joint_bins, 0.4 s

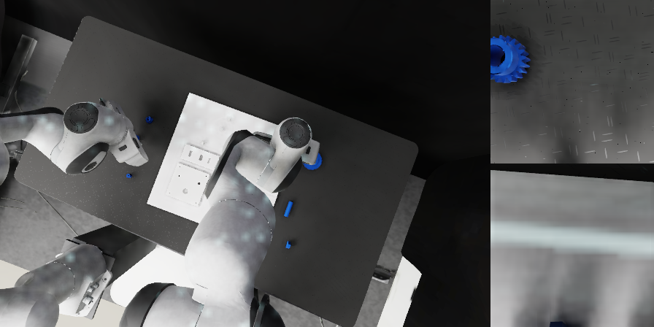R joints 30 37 -24 -120 25 149 30, 562 -208 29, -4 -3 -100, 6 -100 3, 38. L joints 20 22 -17 -145 26 166 65, 443 241 36, 0 0 -100, -65 -76 0, 38. Camera 448 -132 910, 4 2 -100, 35 -94 0

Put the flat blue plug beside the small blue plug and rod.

129 128 127 127 129 128 127 122 133 123 122 125 125 125 131 123
